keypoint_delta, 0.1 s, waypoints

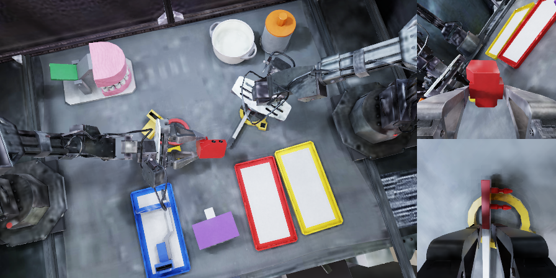R 109 867 300, -14 98 11, 86 18 -48, 10. L -26 802 184, 97 24 6, -15 75 -64, 43. Camera 887, 0 97 24, 100 1 0

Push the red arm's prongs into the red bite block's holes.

R501500500507502495490498505 L499501500506467528494532472
